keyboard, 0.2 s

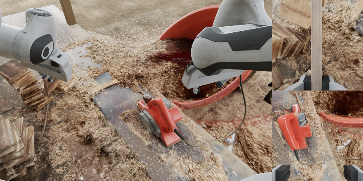R 231 419 413, 0 100 0, 95 0 30, 76. L -385 477 542, -29 96 0, 93 28 -25, 12. Camera 725, -2 72 69, 100 3 0

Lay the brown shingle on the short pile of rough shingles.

R> z2 L> a5 r1 s20 q4 j3 x12
